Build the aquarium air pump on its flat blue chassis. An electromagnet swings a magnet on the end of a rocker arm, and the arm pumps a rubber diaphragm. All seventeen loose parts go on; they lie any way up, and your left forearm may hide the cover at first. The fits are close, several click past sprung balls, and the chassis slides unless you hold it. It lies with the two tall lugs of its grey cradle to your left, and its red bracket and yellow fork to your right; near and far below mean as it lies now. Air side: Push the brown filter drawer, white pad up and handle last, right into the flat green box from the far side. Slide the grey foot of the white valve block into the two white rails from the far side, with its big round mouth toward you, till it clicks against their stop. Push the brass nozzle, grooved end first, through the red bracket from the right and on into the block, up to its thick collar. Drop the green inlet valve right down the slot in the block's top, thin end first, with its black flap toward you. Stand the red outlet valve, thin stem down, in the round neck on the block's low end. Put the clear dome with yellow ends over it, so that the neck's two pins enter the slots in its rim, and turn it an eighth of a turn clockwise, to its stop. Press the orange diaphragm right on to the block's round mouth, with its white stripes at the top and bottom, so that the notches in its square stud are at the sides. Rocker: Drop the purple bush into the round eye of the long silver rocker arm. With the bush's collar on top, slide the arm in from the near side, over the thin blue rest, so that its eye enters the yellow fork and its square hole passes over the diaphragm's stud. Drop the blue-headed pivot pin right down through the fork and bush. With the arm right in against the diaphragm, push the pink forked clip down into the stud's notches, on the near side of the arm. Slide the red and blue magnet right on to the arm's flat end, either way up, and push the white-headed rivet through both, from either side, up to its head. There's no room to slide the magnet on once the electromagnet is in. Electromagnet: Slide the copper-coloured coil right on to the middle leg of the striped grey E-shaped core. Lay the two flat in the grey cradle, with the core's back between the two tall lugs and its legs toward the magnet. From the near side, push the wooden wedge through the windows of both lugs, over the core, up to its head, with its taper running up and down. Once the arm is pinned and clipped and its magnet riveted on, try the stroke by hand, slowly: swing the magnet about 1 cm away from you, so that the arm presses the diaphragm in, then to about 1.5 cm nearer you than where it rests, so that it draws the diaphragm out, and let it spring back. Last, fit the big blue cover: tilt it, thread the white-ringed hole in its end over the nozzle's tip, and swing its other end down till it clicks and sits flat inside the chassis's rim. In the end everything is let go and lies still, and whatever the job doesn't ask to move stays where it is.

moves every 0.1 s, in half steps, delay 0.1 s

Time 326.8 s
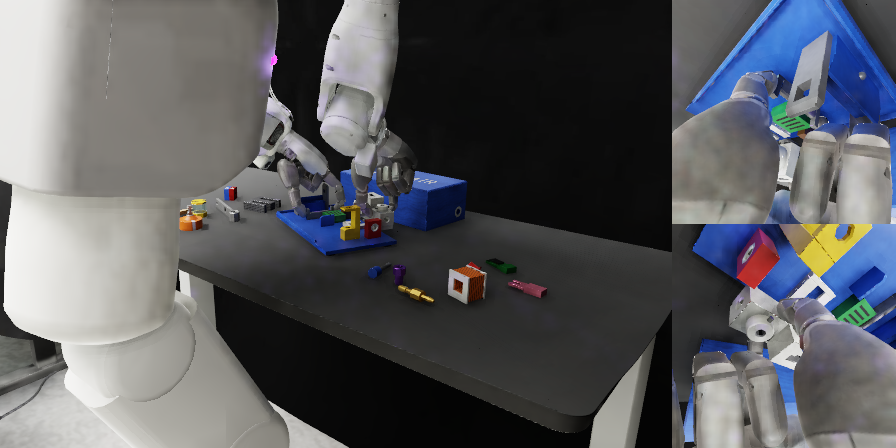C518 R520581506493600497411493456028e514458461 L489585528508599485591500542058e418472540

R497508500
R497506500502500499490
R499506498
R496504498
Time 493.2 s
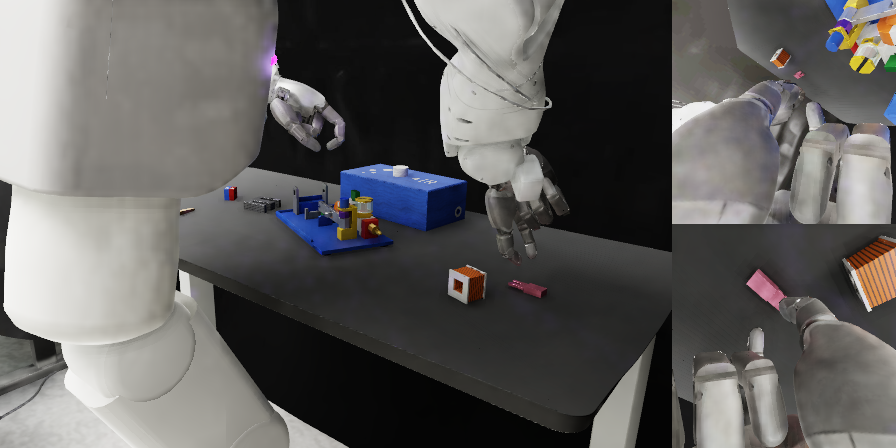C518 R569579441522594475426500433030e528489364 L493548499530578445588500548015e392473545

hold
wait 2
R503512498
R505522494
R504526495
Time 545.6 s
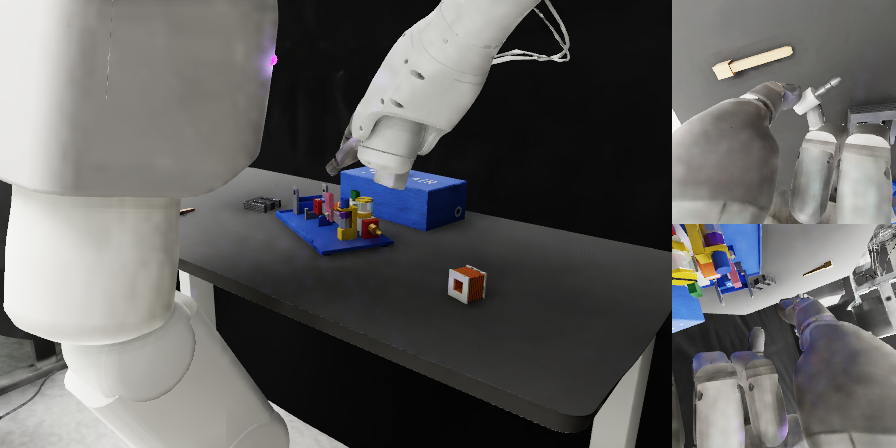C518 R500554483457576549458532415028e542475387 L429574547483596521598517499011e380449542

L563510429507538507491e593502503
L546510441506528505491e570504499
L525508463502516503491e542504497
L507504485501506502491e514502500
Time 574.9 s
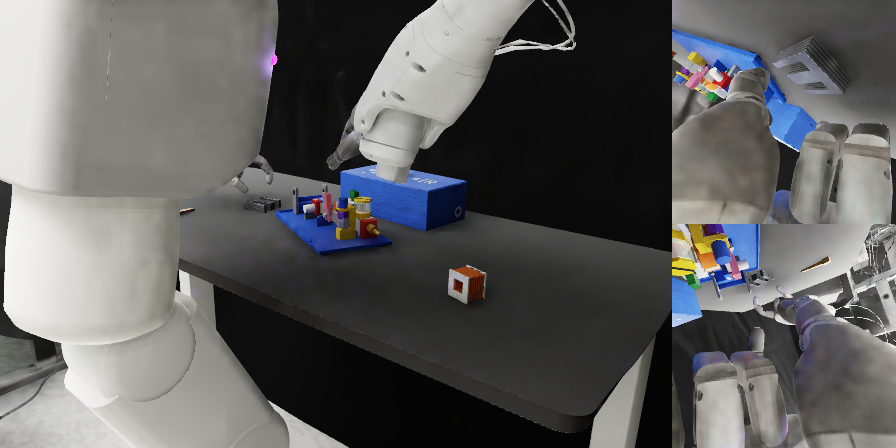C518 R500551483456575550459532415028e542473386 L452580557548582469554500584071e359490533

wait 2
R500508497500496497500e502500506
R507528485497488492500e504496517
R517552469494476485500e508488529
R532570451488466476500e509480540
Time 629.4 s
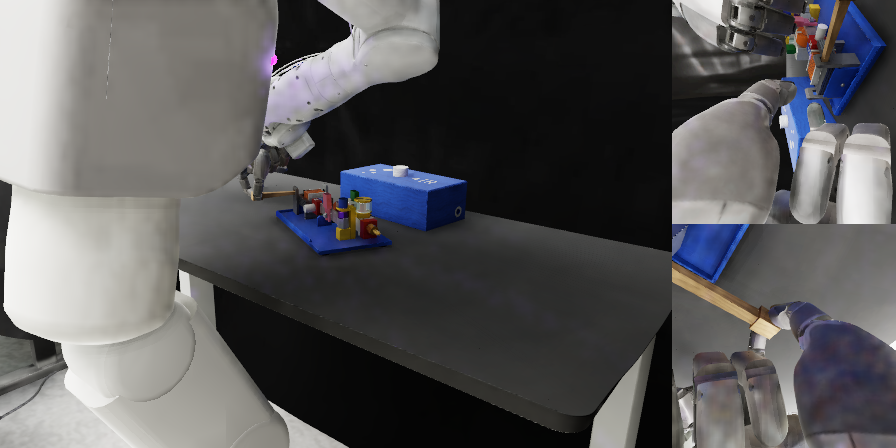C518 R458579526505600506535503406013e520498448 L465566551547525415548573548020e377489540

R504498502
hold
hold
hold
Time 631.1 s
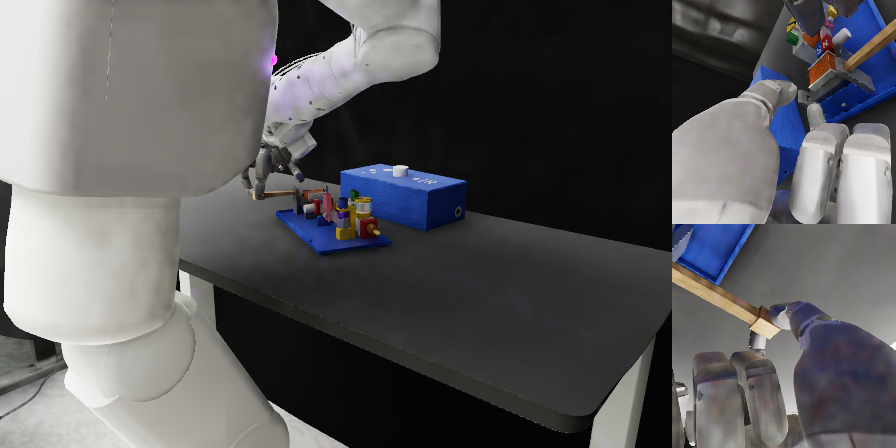C518 R459578526505600506535503406013e520498448 L479566548545516412507597522020e402479543

L511484505497500510500e526482499
L507490503499502506500e514488500
L504496502e506496498
hold
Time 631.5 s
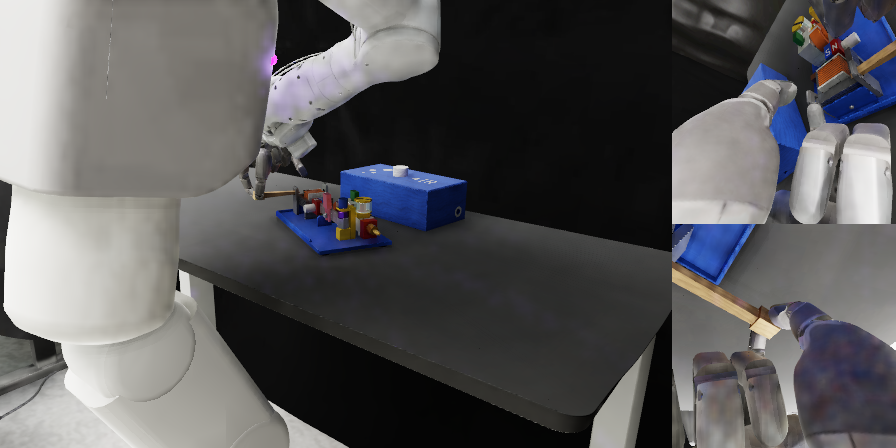C518 R459578526505600506535503406013e520498448 L480563549543517412502598520020e406476543

hold
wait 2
L502506499501498504500e506498498
L509520499501498512500e527500493
L520532498502498520500e551506486
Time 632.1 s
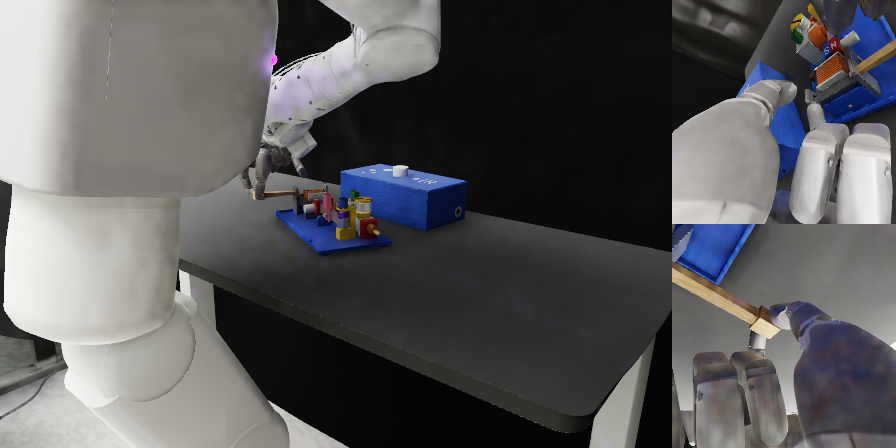C518 R459578526505600506535503406013e520498448 L481565549544518412499598520020e409477542

L530536494504498527500e567506477
L540534494510498528500e576504469
L549524490510500525500e575504464
L552510488509500520500e567504463
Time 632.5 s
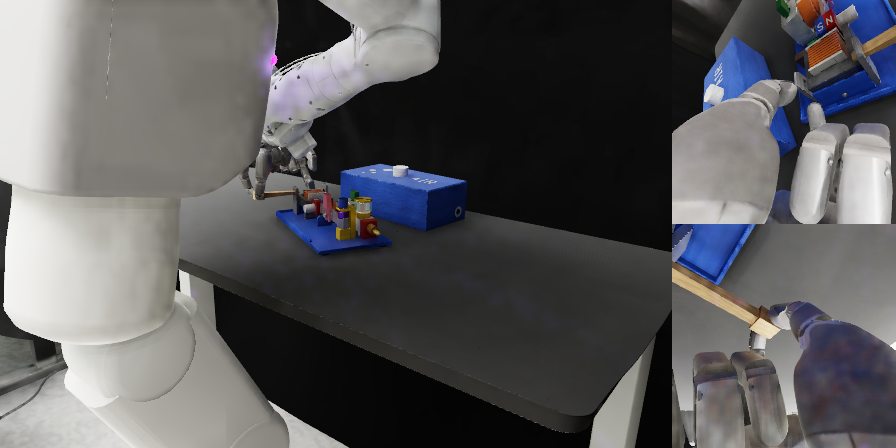C518 R459578526505600506535503406013e520498448 L488572548541531414480595524020e422478537

L545504488509502513500e551502469
L529500492507502507500e531502478
L511500495e511500492
hold
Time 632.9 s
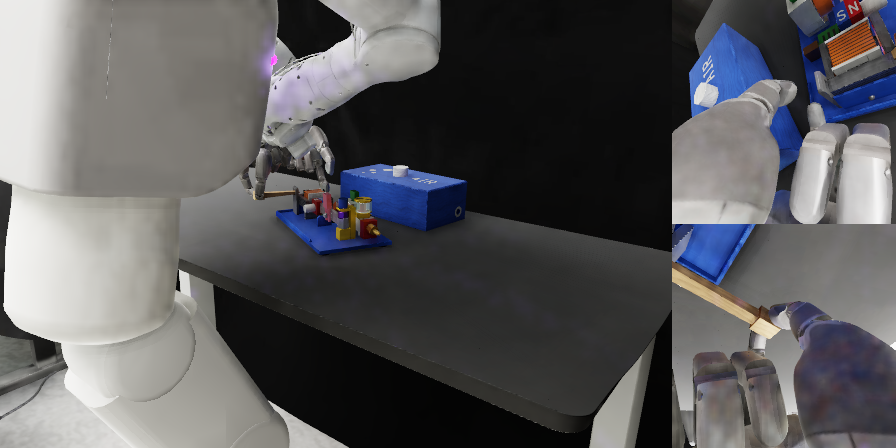C518 R459578526505600506535503406013e520498448 L495573546538539416472591529020e432478532

hold
hold
hold
L500502497500500500526
L501504492499500498526
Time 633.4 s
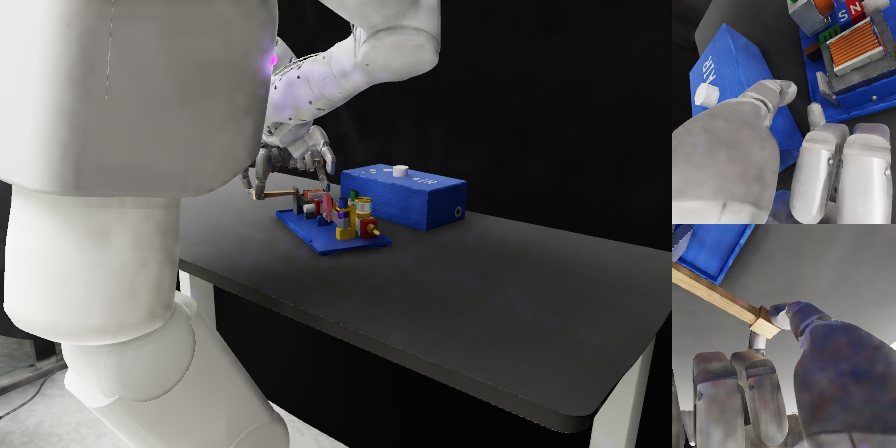C518 R459578526505600506535503406013e520498448 L496573546537539416471591530027e432478531

L503504490499500498512
L503502490
L503502490
L503502493
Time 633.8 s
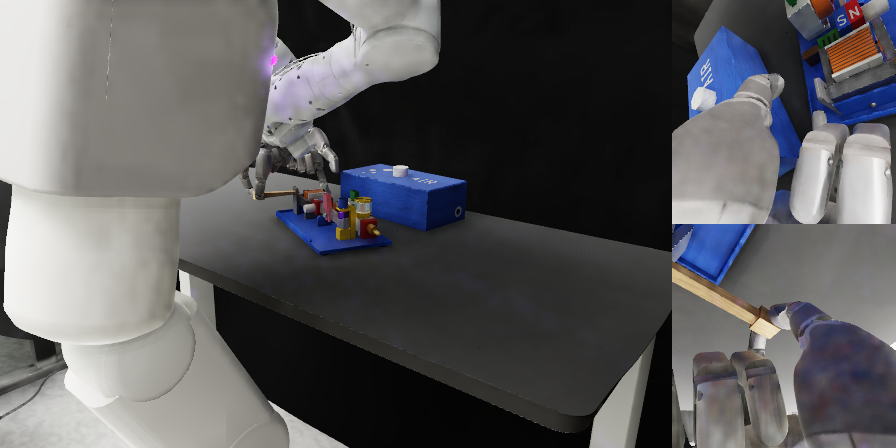C518 R459578526505600506535503406013e520498448 L496573544538538416472591529044e432478531

L503502493
L503502493e511498492
L501502494e511498492
L504500492
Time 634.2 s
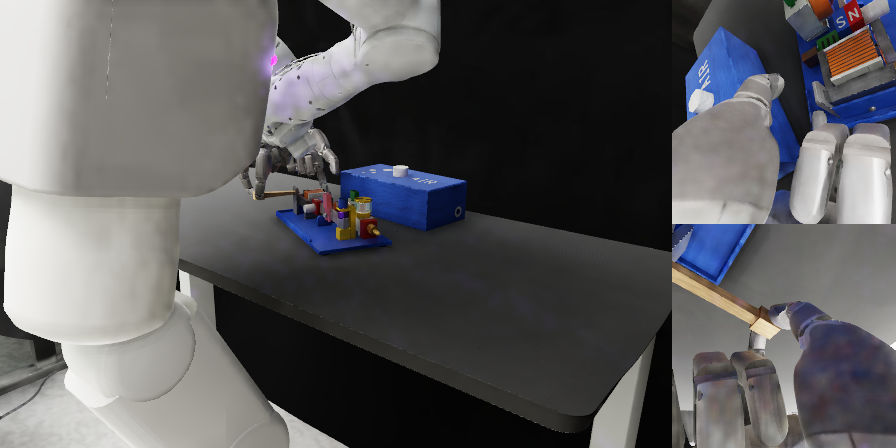C518 R459578526505600506535504406013e520498448 L496574543538539416472591529044e433477531

L503502493
L503502493
L501502494
L501500494
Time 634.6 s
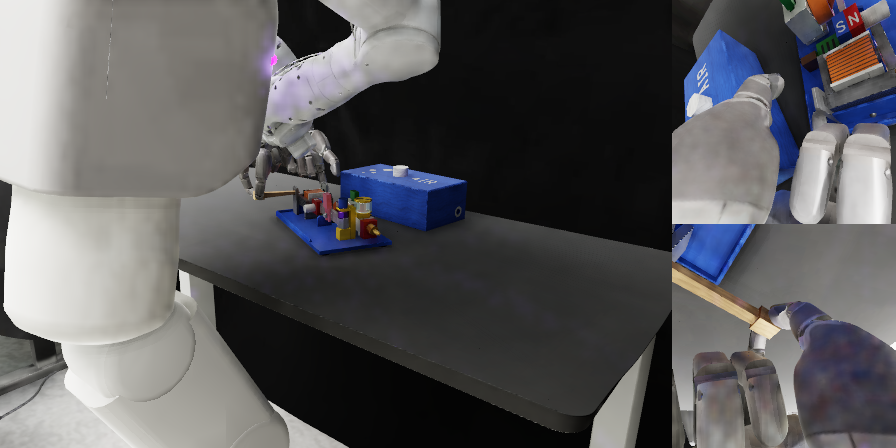C518 R459578526505600506535504406013e520498448 L496574542538538416472591529044e434476530

L500500493
L500502493
L500502497
hold
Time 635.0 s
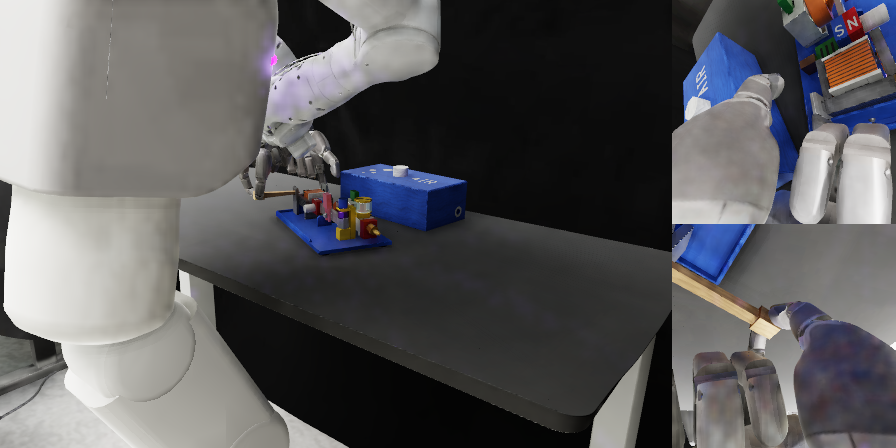C518 R459578526505600506535504406013e520498448 L496575540538538416472591529044e434476530

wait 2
R508500504
R517502507
R513500505
R511500505
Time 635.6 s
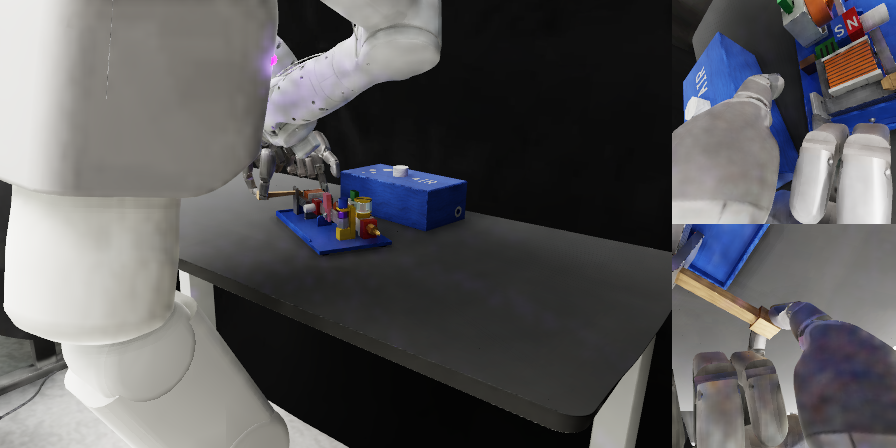C518 R461578527505600506535504406013e520498447 L496575540538538416472591529044e434476530

R513500505
R513500505
R512500504
R511500505
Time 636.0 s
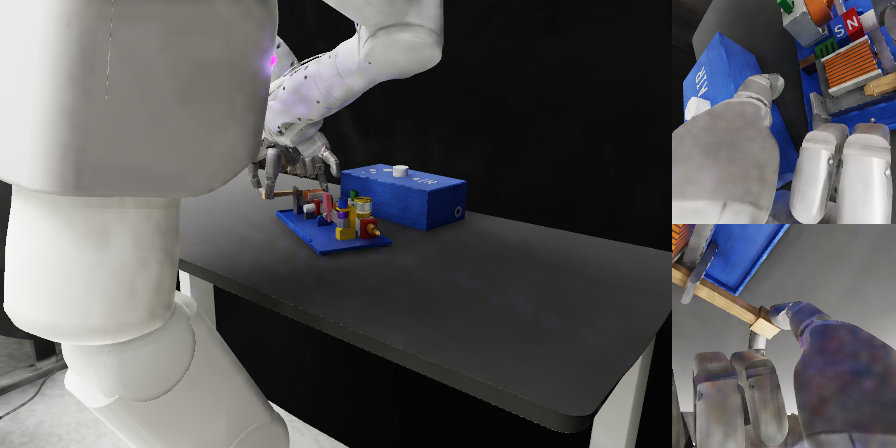C518 R464578528505600506535504406013e521497447 L496575540538538416472591529044e434476530

R511502505
R510500503
R508500504
R507500503
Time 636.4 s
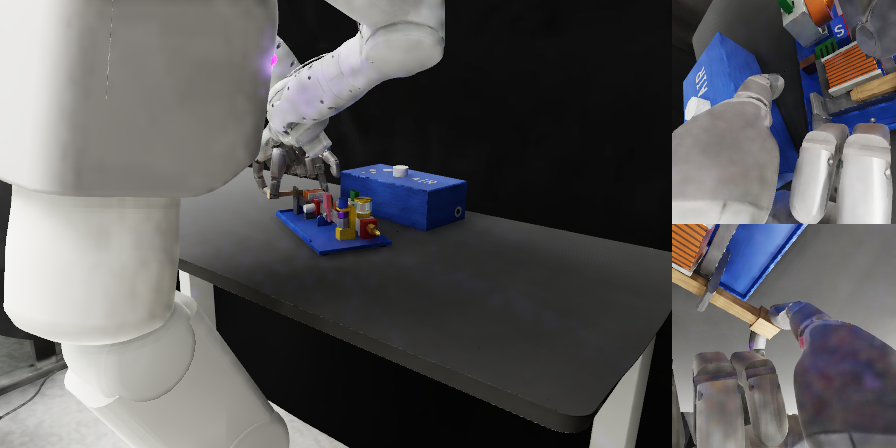C518 R466579529505600506535503406013e521497447 L496575540538538416472591529044e434476530

R507500503
R507500503
R507500503
R507500503
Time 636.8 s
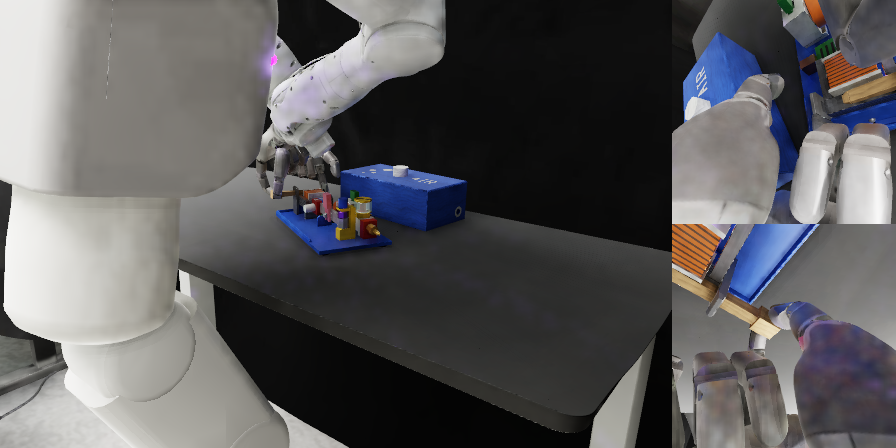C518 R468579530505600506535503406013e521496447 L496575540538538416472591529044e434476530

hold
R504500502
R504500502
R507500503
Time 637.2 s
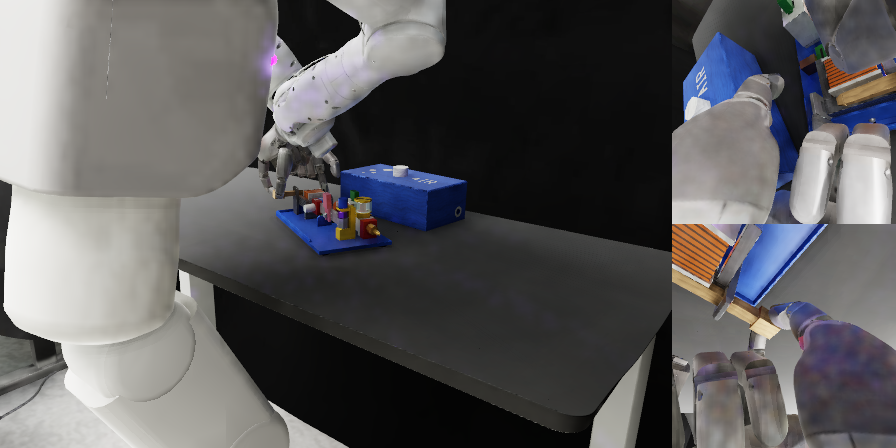C518 R469579530505600506535503406013e522496447 L496575540538538416472591529044e434476530

R508500504
R508500504
R508500504
R507500503
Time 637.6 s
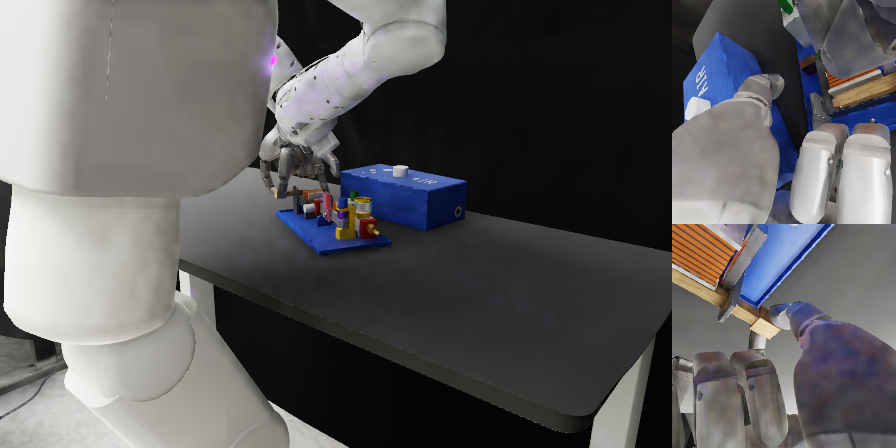C518 R470579531505600505535503406013e522496447 L496575540538538416472591529044e434476530

R506500501
hold
hold
hold
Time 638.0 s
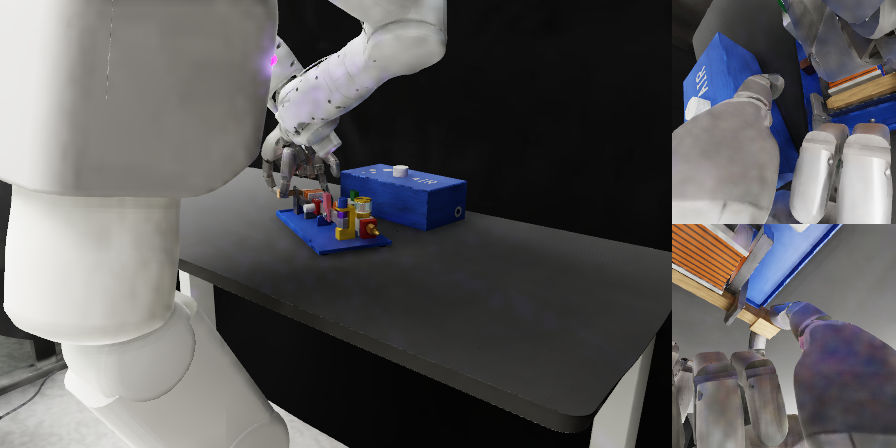C518 R471579531505600506535504406013e522496447 L496575540538538416472591529044e434476530

R503500500
R506500501
R507500503
R504500502
R504500502
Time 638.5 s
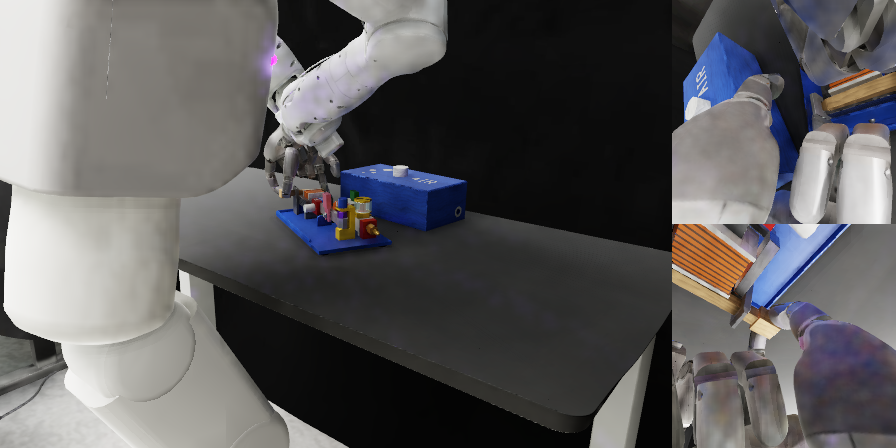C518 R472579532505600506534504406013e522496447 L496575540538538416472591529044e434476530

R506500501
R507500503
R507500503
R507500503
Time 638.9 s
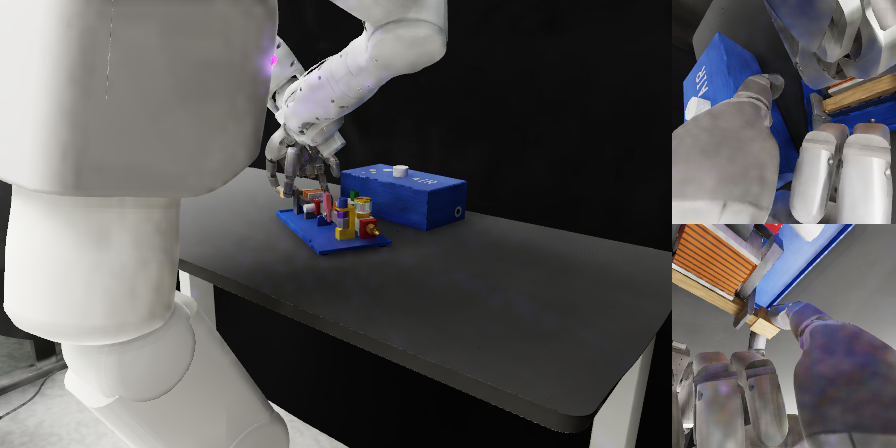C518 R473579532505600506535504406013e522496447 L496575540538538416472591529044e434476530

R508500501
R510500503
R513502505
R513502505
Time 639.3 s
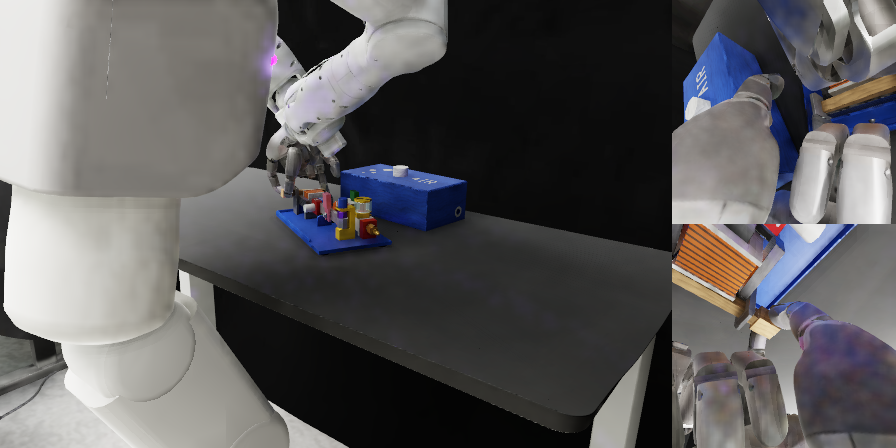C518 R473579532504600505535504407013e522496447 L496575540538538416472591529044e434476530

R512500504
R512500504
R512502504
R511502502
R510500503
R510502503
R510502503
R508500501
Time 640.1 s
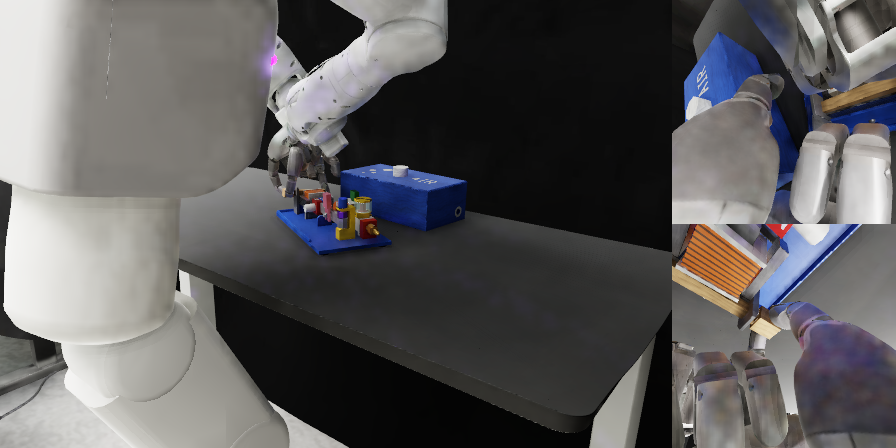C518 R474579533504600506535504406013e522495447 L497575541538538416472592529044e434476530

R508502501
R508502501
R506502501
R506502501
R506502501
R506502501
R506502501
R506502501
R506502501
R506502501
R506500501
R506498501
R508500501
R508500501
R508500501
R507500503
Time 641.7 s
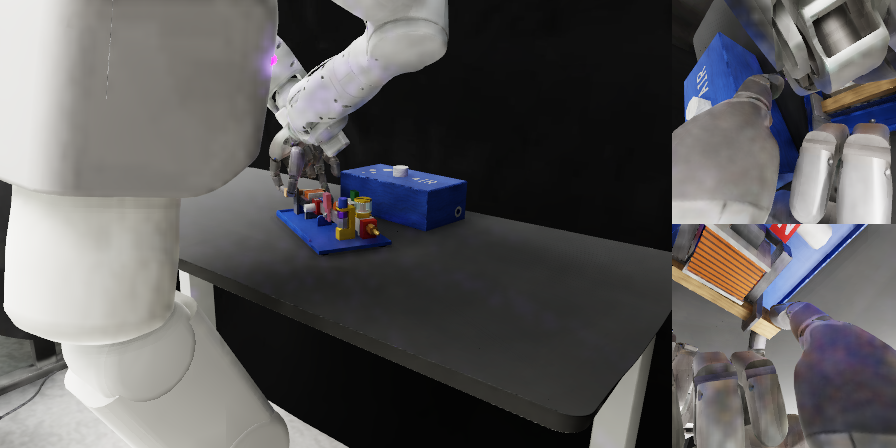C518 R475578533504600506535504406013e522495447 L496575540538538416472592529044e434476530

R507500503
R507500503
R507500503
R507500503
R507500503
R508500501
R508500501
R507500503
R507500503
R507500503
R507500503
R507500503
R508500501
R510498503
R510498503
R508500501
R508500501
R507500503
R508500504
R508500504
R507500503
R508500501
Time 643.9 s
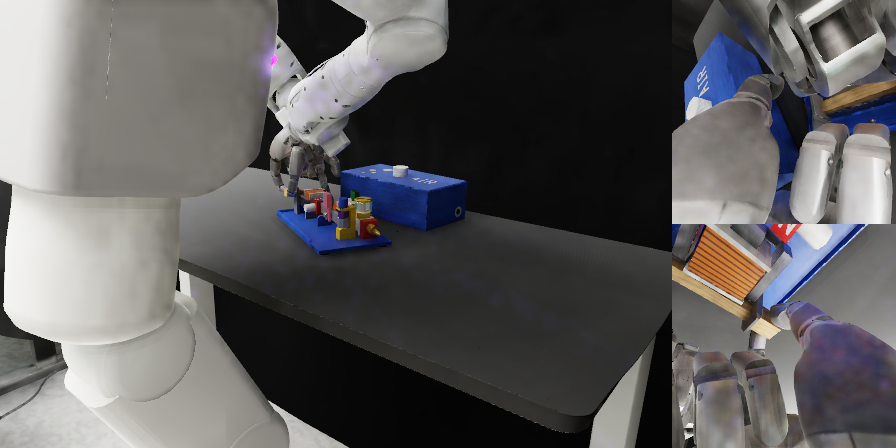C518 R475578533504600505535504407013e522495447 L497575540538538416472592529045e434476530

R508500501
R507500503
R507500503
R507500503
R507500503
R506500501502502499516
R503500500502502499516
R503500500502502499511
R496500498
R496500498 L501498504
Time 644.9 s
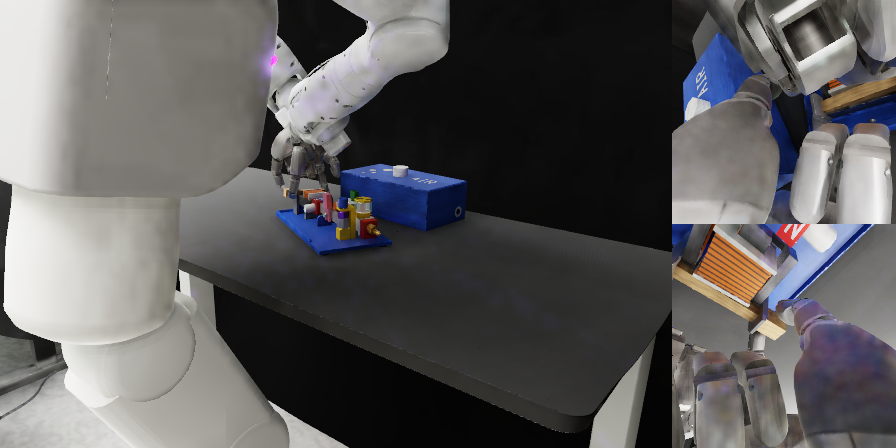C518 R476578533505600507534504406024e523495447 L496575540538538416472592529045e434476530

R496500498 L501496509
R496498498 L502490516
R497496500 L502486520
R500494500 L502484520
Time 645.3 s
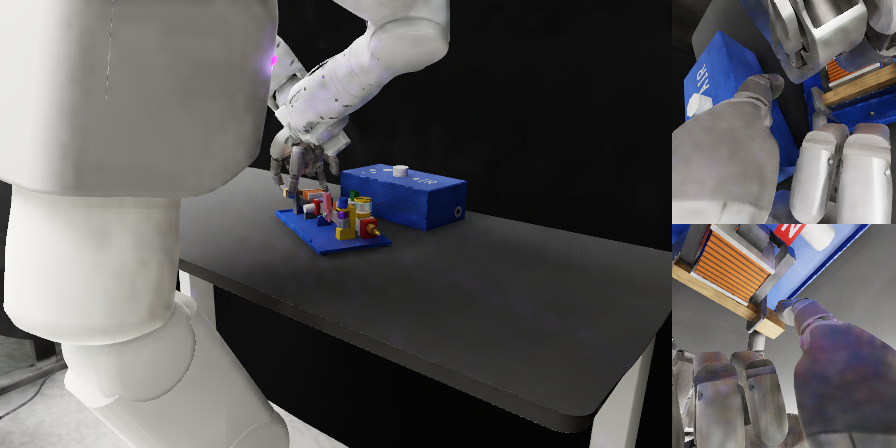C518 R475578533505600507534504406024e523495447 L496574543537539416472591529045e434476530

R499496498 L502488513
R499490498 L502490510
R499484498 L504492509
R500484500 L504490509
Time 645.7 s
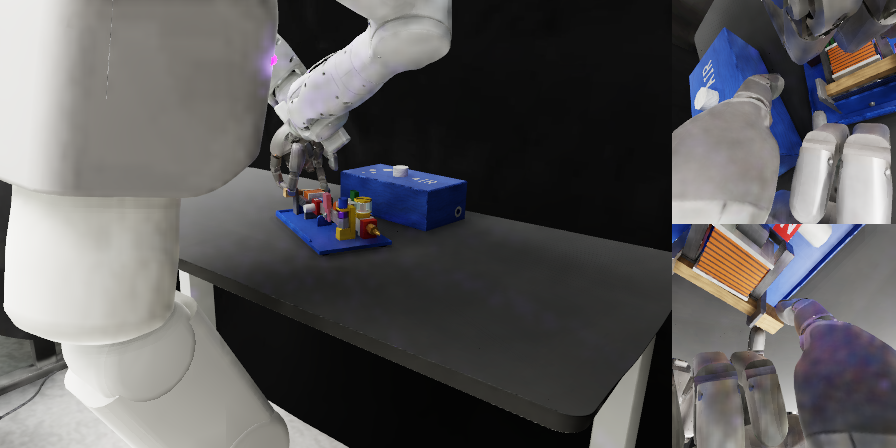C518 R475576533505600506534504406024e523494446 L495572545537539416471591529045e433476531

R499484498 L503492508
R499486498 L504492509
R500488500 L503494508
R498490501 L502494506
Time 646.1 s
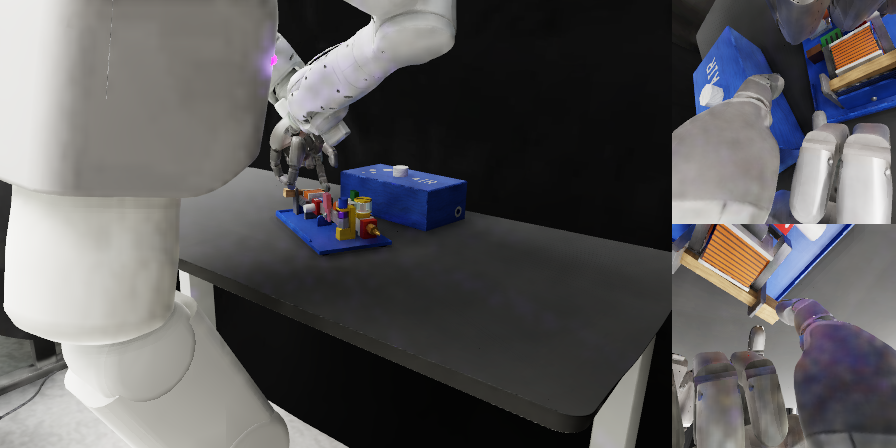C518 R475573533505600507534504406024e525493446 L495571547537539416471591529045e433476531

R498492501 L503494505e508500494
R499492498 L505494504e510500493
R499492498 L507496500
R500492500 L506496501
